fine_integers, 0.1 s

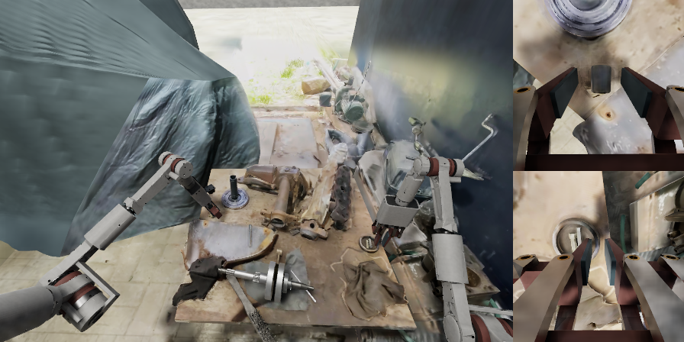R 572 -394 31, 0 0 -100, -20 -98 0, 16. L 715 169 26, 23 -26 -94, -75 -66 0, 52. Base. Camera 111 -1 729, 76 1 -64, 0 -100 -2
57201,-39371,3079,-31232,3229,-21,1551,71477,16944,2568,26956,-12256,4782,5153,0,0,0

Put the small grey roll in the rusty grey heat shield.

57280,-39387,3001,-31227,3218,-49,1472,71356,16978,2323,27009,-12367,4811,4021,-1,-2,-2
